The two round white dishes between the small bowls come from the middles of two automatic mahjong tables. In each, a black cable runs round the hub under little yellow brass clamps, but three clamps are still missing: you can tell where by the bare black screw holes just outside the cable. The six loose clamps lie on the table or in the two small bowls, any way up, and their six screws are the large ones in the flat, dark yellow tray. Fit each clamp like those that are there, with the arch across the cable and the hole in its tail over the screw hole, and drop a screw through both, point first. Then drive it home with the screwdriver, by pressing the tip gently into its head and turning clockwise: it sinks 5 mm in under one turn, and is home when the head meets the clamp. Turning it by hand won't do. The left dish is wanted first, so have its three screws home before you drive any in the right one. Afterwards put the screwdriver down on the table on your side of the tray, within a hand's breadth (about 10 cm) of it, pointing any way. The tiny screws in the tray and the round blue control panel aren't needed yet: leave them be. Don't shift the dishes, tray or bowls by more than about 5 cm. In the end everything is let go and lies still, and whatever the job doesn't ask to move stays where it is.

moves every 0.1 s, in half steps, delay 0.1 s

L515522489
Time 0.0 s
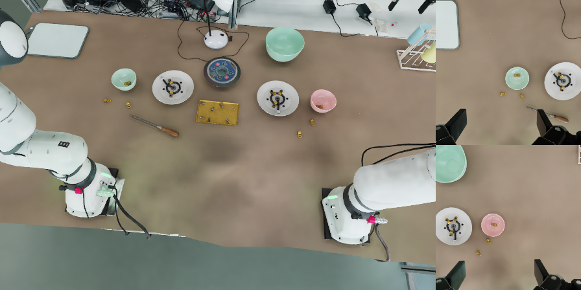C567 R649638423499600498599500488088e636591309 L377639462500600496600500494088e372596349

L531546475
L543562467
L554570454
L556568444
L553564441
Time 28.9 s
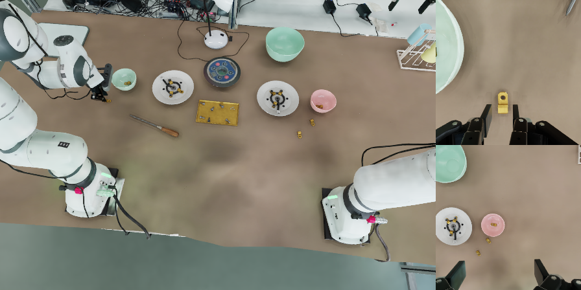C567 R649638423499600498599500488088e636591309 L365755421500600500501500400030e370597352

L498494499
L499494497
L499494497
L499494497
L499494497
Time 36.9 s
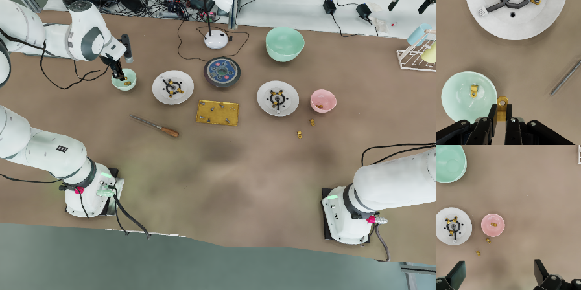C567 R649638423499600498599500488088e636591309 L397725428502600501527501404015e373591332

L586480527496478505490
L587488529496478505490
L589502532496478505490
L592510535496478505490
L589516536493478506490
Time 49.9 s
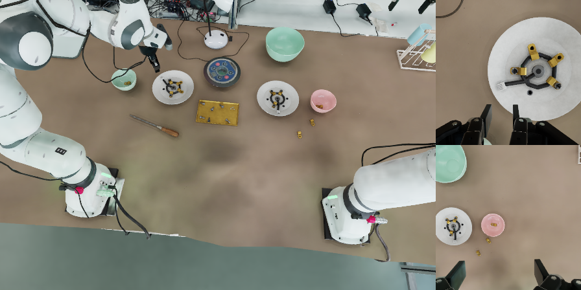C567 R649638423499600498599500488088e636591309 L429731446502600502544501410030e384599355

L407502492504520500500
L405508491504520500500
L409510493504520500500
L408520495504520500500
L410526495504522500500
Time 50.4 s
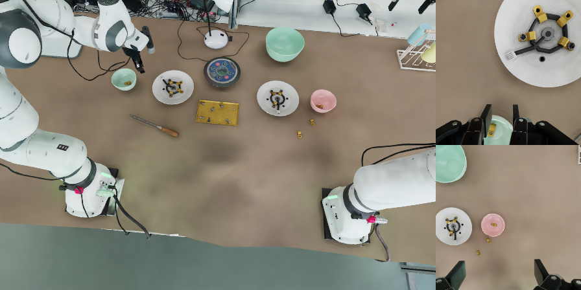C567 R649638423499600498599500488088e636591309 L412733446504600503531502405030e379598353

L414530495504520500500
L420540497504522501500
L426550497504522501500
L435556501504520501500
L454548502502514501500
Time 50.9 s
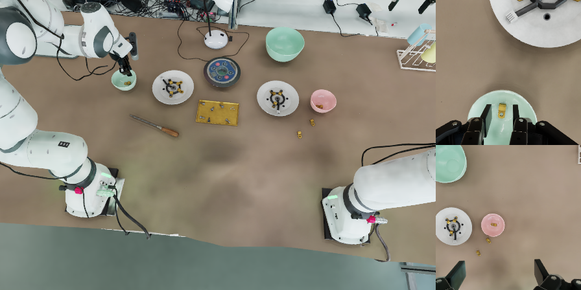C567 R649638423499600498599500488088e636591309 L396739446505600505516504401030e375598354

L467552502502512501500
L477550504502510501500
L481548505503510499500
L483546504500508500500
L483540504500508500500
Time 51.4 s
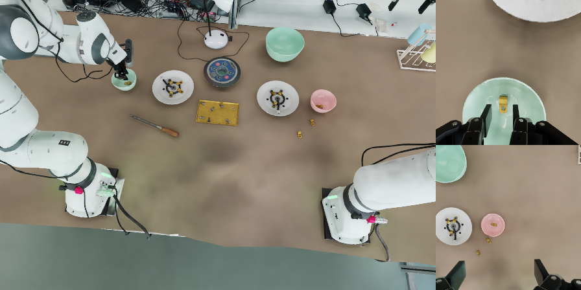C567 R649638423499600498599500488088e636591309 L390746446505600506509506401030e373600358

L488534504
L489530506500506500500
L489528506
L489528506502504501500
L491528507502504501500
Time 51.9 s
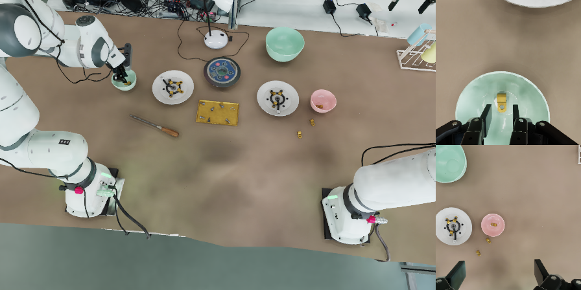C567 R649638423499600498599500488088e636591309 L388751446506600506505506400030e373602361

L495524507
L496518505
L497514503
L498512506
L498512506
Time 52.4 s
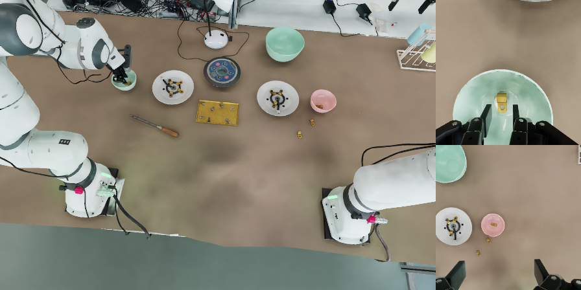C567 R649638423499600498599500488088e636591309 L387752446506600507504506400030e372603363

L496510505
L497508503
L496506505
L498502506
L498500506
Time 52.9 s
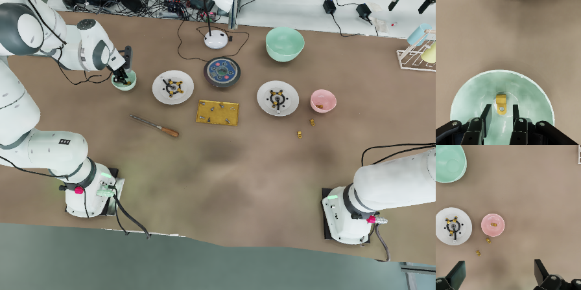C567 R649638423499600498599500488088e636591309 L387754446506600507503506400030e372603364

L497498503
hold
hold
hold
hold
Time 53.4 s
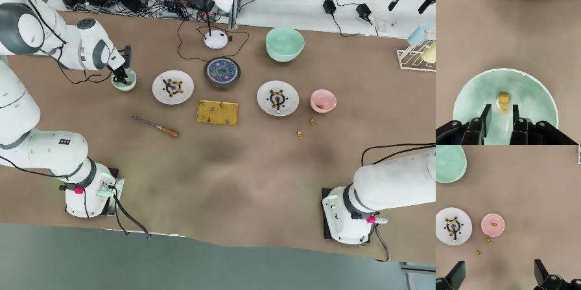C567 R649638423499600498599500488088e636591309 L387754447506600507503507400030e372603364

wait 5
L503506497
L503510499501498503500
L503512499
L504518500500496504500
L508520501502494505500
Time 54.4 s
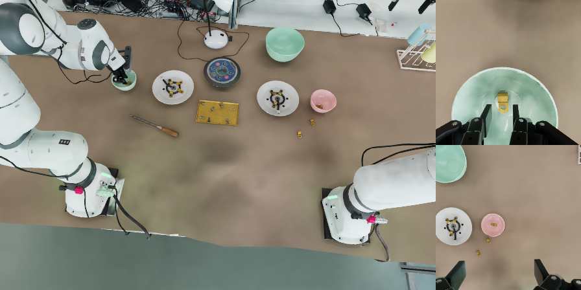C567 R649638423499600498599500488088e636591309 L386755446504600507502506400030e373604364

L509518504503494503500
L509514505504494501500
L506510507
L504506506
L504504506
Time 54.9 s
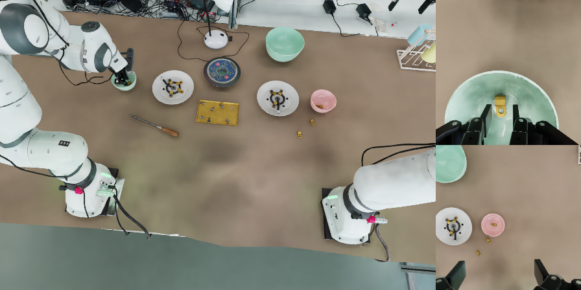C567 R649638423499600498599500488088e636591309 L387757446503600507503507400030e374605366

L504502506
L505504504
L504504501
hold
hold
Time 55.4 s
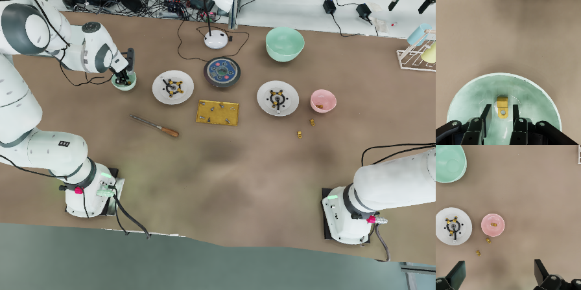C567 R649638423499600498599500488088e636591309 L388757447502600508505508400030e374605366

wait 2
L499502502
L499504502
L499508502
L499512502
L501514503
L501514503
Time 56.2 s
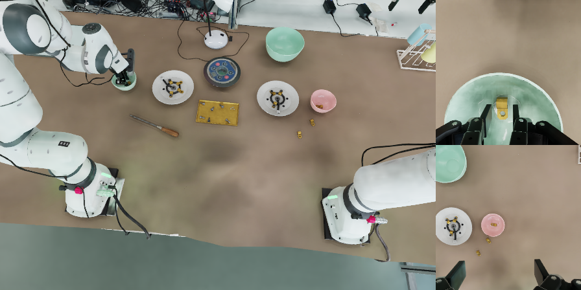C567 R649638423499600498599500488088e636591309 L387758447502600508505508400030e374605367

L501510503
L501506503
L500502504
L500500504
hold
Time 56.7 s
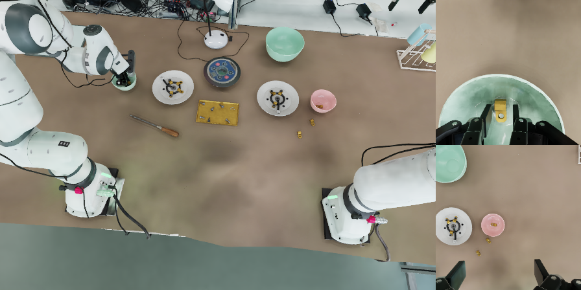C567 R649638423499600498599500488088e636591309 L387760446502600508505508400030e374606368

hold
hold
hold
hold
L501500498500500500470
L501500498500500500470
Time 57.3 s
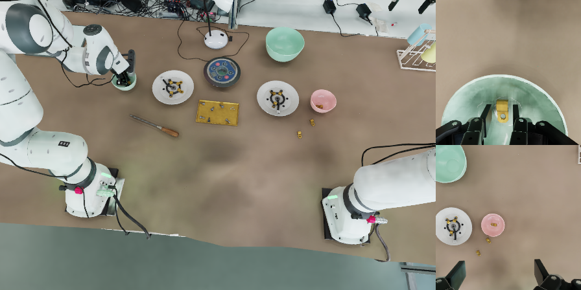C567 R649638423499600498599500488088e636591309 L387760447502600508505508400030e374606368

L500500500500500500471
L500500500500500500486
L500500500500500500486
L500500500500500500486
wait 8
L500458496
L498416493
L516382485
L533358474496498500490
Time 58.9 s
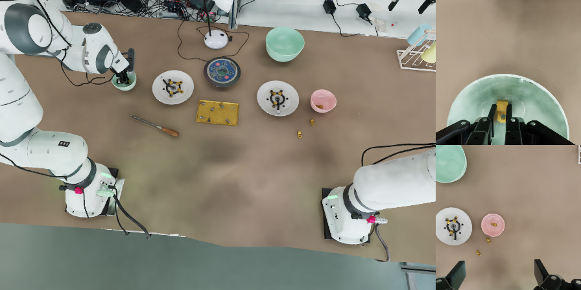C567 R649638423499600498599500488088e636591309 L387757448502600509505508400015e375605366

L560370465
L578394457494496498490
L581426456494496498490
L584456453494496498490
L586472454494496500490
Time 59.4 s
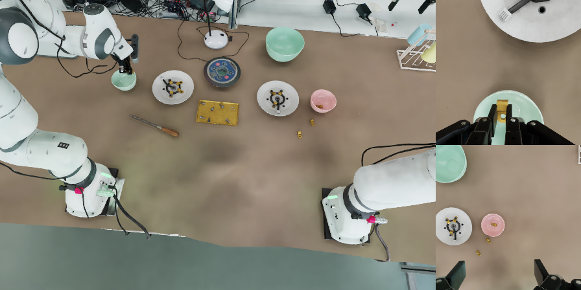C567 R649638423499600498599500488088e636591309 L399738446502600507507507400015e376598354

L581480456494496500490
L584484459494498500490
L584488464494498500490
L580490469494498500490
L581502473494496500490
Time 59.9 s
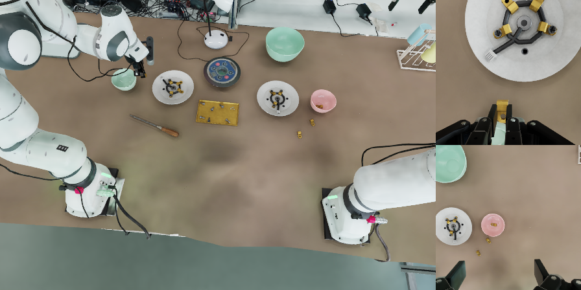C567 R649638423499600498599500488088e636591309 L416737440503600505509505401015e380597352

L580512475493496502490
L574522479493498502490
L557522485493498502490
L545526489
L535526492
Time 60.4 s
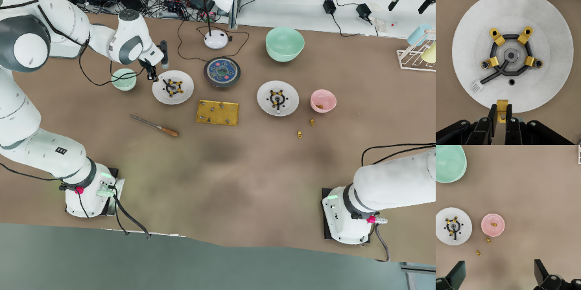C567 R649638423499600498599500488088e636591309 L429739436502600503512503401015e384599354

L530526494
L530522494
L529520496496500499490
L527516497
L526514499
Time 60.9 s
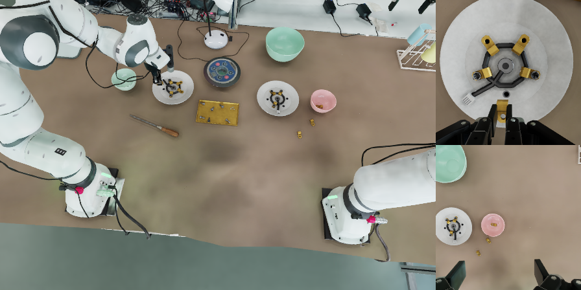C567 R649638423499600498599500488088e636591309 L434744435501600501512501401015e386601357

L524512499
L524512499499498497490
L522510498
L520506499
L515502501
